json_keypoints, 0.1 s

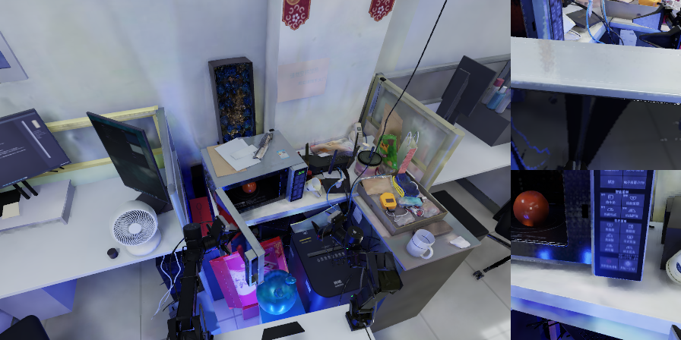R 393 -274 125, 91 41 -4, 41 -91 -1, 87. L 334 132 221, 40 -87 -27, -90 -43 3, 4. Camera -280 175 1167, 70 -15 -70, -20 -98 0
{"right": {"points": [283.7, -323.5, 130.0, 370.6, -225.0, 125.4, 415.0, -322.8, 124.7]}, "left": {"points": [286.0, 237.2, 253.1, 323.8, 127.3, 220.9, 345.1, 137.3, 220.3]}}

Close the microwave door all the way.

{"right": {"points": [283.6, -323.5, 129.8, 370.5, -224.8, 125.3, 415.0, -322.8, 124.6]}, "left": {"points": [290.0, 199.7, 253.5, 340.8, 95.2, 222.0, 359.5, 106.7, 221.5]}}
